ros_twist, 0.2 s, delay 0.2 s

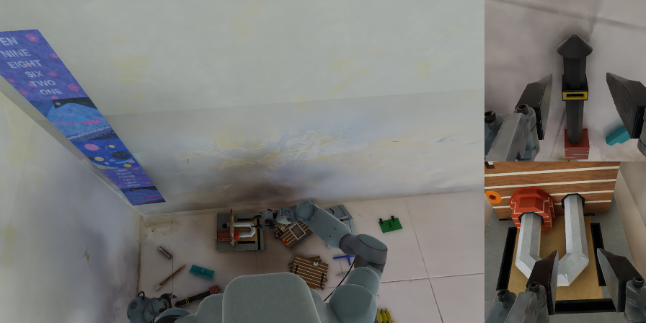R 417 -34 70, 5 78 -62, 100 -5 1, 36. L 88 335 57, 6 -25 -97, 97 23 0, 45. Camera 64 36 1572, 41 -3 -91, -8 -100 -1

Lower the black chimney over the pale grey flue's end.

right_twist: {linear: {x: 0.000, y: 0.000, z: 0.000}, angular: {x: 0.00, y: 0.00, z: 0.00}}
right_gripper: {position: 0.036}
left_twist: {linear: {x: -0.004, y: -0.025, z: -0.065}, angular: {x: 0.00, y: 0.00, z: 0.00}}
left_gripper: {position: 0.044}
